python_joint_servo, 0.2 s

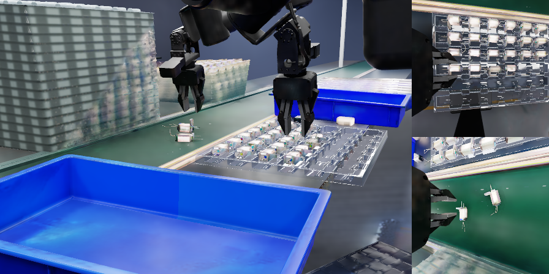R joints -74 -21 97 -69 10 50 74, 534 -178 71, 2 -24 -97, 100 6 0, 31. L joints -70 34 -104 -134 95 68 40, 160 37 76, 0 -22 -97, -100 0 0, 30. Camera -95 973 264, 44 -87 -21, -89 -45 0
right.servo_j([-1.283, -0.363, 1.700, -1.210, 0.181, 0.877, 1.290])
right.gripper.move(0.031)
left.servo_j([-1.218, 0.592, -1.808, -2.339, 1.658, 1.195, 0.690])
left.gripper.move(0.030)

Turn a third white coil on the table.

right.servo_j([-1.289, -0.345, 1.711, -1.183, 0.187, 0.873, 1.295])
right.gripper.move(0.030)
left.gripper.move(0.029)
